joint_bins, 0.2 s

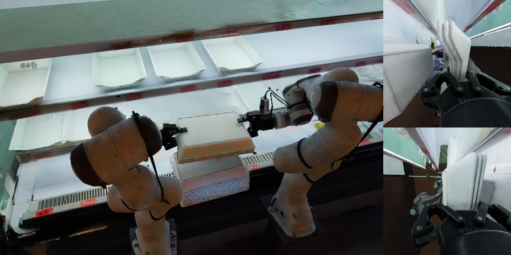R joints -12 -26 -11 -170 70 87 122, 275 -141 307, 6 100 -8, 3 -8 -100, 87. L joints -7 -28 23 -170 -73 92 -129, 276 107 330, 1 -100 -3, 0 -3 100, 44. Camera -560 295 1135, 72 -19 -67, -26 -97 0

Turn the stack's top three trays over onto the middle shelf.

128 129 128 128 129 128 127 250 128 128 128 128 128 128 128 8
